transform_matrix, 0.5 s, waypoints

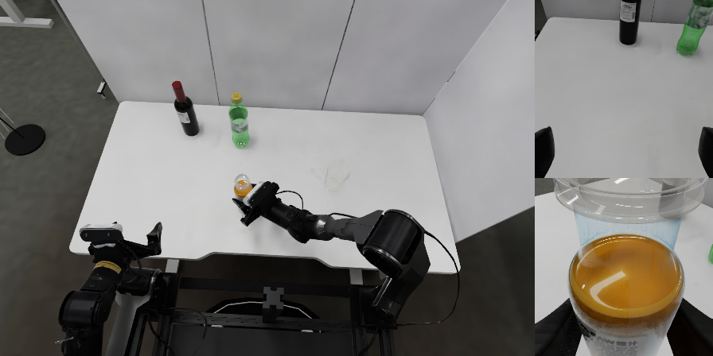R 259 80 136, 52 76 -39, 83 -56 0, 53. L 107 312 240, 85 1 -53, 5 -100 5, 99. Camera -102 -1 940, 46 2 -89, 7 -100 2
right matrix: 0.223 0.827 0.517 0.259 0.324 -0.562 0.761 0.080 0.920 -0.002 -0.393 0.136; gripper: 0.053
left matrix: 0.531 0.047 0.846 0.107 0.064 -0.998 0.015 0.312 0.845 0.047 -0.533 0.240; gripper: 0.099

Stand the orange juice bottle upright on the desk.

right matrix: 0.349 0.432 0.832 0.338 0.159 -0.902 0.401 -0.004 0.924 -0.008 -0.383 0.132; gripper: 0.049
